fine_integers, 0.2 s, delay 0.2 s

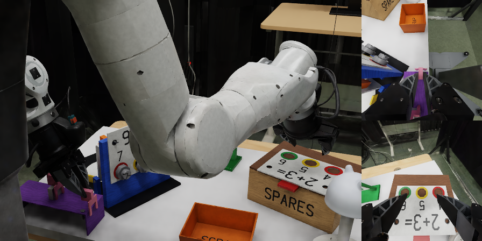R 488 -436 142, 54 -19 -82, -32 -95 0, 69. L 231 -14 98, 2 -47 -88, -100 -1 -2, 9. Camera -434 -465 611, 86 30 -42, 33 -94 0
48783,-43581,14182,28632,-4777,9066,6938,23113,-1425,9775,19633,-19514,5079,949

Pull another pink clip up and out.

48804,-43554,14199,28637,-4763,9054,6984,22978,-1458,7663,19598,-19427,5054,2204
